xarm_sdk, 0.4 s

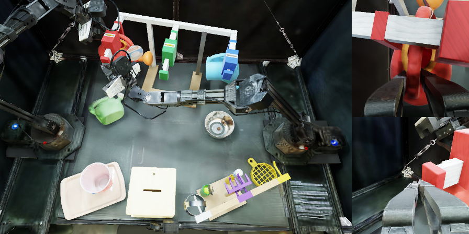R 184 253 235, 62 79 0, 79 -62 1, 0. L 335 265 229, 17 -56 -81, -98 -4 -18, 15. Camera -317 -1 840, 45 -1 -89, 2 -100 2
right.set_servo_cartesian([183.8, 253.1, 235.4, 110.6, -89.7, 121.4])
right.set_gripper_position(0)
left.set_servo_cartesian([335.4, 265.3, 229.0, -167.7, -34.0, -94.6])
left.set_gripper_position(203)

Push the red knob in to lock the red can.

right.set_servo_cartesian([221.0, 240.3, 242.6, -83.4, -89.8, -46.7])
left.set_servo_cartesian([335.4, 265.2, 229.3, -167.7, -34.1, -94.6])
left.set_gripper_position(0)
